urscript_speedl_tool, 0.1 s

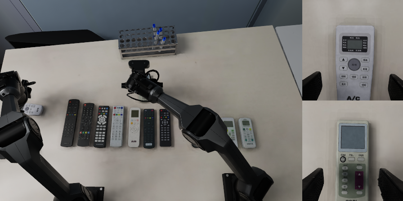R -63 826 427, 0 91 42, 100 0 -1, 67. L -568 827 346, -25 97 3, 10 0 99, 72. Camera 886, -3 92 40, 100 4 0

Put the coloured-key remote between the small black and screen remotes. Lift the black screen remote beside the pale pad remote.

speedl(in_tool([-0.019, 0.001, 0.105, 0.00, 0.00, 0.00]), a=5) # right
rq_move(81) # right
speedl(in_tool([-0.007, -0.002, 0.096, 0.05, -0.01, 0.01]), a=5) # left
rq_move(71) # left
